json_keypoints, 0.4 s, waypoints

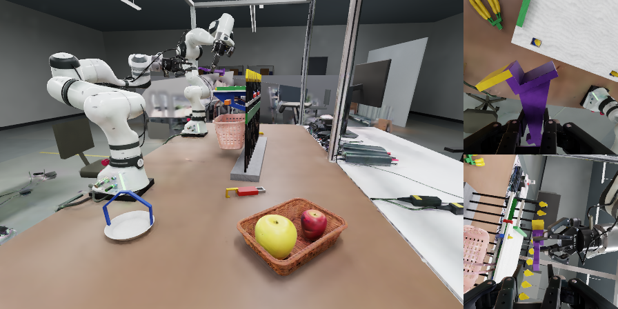R 87 100 542, 96 25 -10, 5 22 97, 38. L 219 147 524, -28 -29 -91, 36 -92 18, 26. Camera 556 -1301 454, -14 94 -32, 99 14 0
{"right": {"points": [-28.0, 70.0, 554.2, 86.1, 93.9, 513.7, 88.8, 106.5, 569.9]}, "left": {"points": [252.5, 181.7, 634.1, 226.8, 126.1, 528.4, 210.5, 167.9, 520.2]}}

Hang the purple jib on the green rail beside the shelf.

{"right": {"points": [-28.1, 70.0, 554.0, 86.1, 93.9, 513.4, 88.7, 106.6, 570.2]}, "left": {"points": [255.2, 178.7, 635.7, 224.8, 133.2, 528.4, 217.7, 151.6, 524.6]}}
